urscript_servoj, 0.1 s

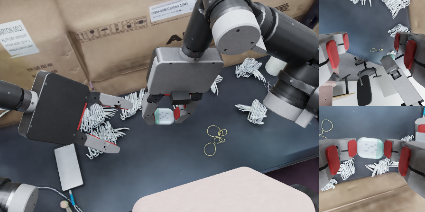R joints -20 112 -142 72 60 -111 87, 347 -55 177, -8 23 -97, 16 96 21, 55. L joints -136 -104 116 -101 -51 119 -118, 361 66 164, -8 -58 -81, 77 -55 32, 106. Camera 82 36 897, 38 -11 -92, -29 -96 0
servoj([-0.3548, 1.9614, -2.4834, 1.2515, 1.0475, -1.9426, 1.5148]) # right
rq_move(122) # right
servoj([-2.3661, -1.8147, 2.0308, -1.7642, -0.8892, 2.0799, -2.0559]) # left
rq_move(0) # left

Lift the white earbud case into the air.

rq_move(123) # right
servoj([-2.3155, -1.9409, 2.0408, -1.7157, -0.8113, 1.9677, -2.2289]) # left
